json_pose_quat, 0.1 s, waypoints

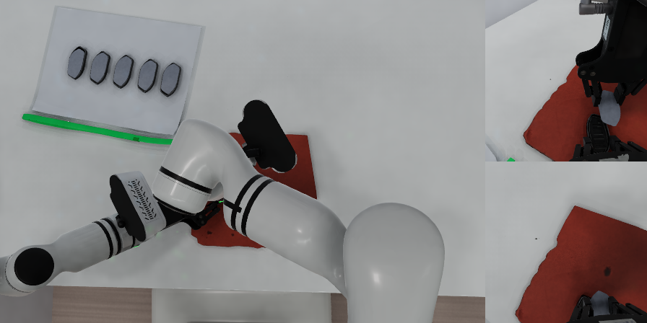R 313 -74 55, 1 0 -100, -86 -51 0, 24. L 297 -19 21, 35 -58 -74, -86 -51 0, 29. Camera 282 -191 843, 9 14 -99, 3 -99 -14
{"right": {"position": [0.313, -0.074, 0.055], "rotation": [0.000, 0.870, -0.493, 0.004], "gripper": 0.024}, "left": {"position": [0.297, -0.019, 0.021], "rotation": [0.179, 0.810, -0.460, 0.317], "gripper": 0.029}}

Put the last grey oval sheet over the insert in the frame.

{"right": {"position": [0.315, -0.060, 0.054], "rotation": [0.000, 0.870, -0.494, 0.003], "gripper": 0.019}, "left": {"position": [0.298, -0.019, 0.021], "rotation": [0.179, 0.809, -0.462, 0.317], "gripper": 0.019}}
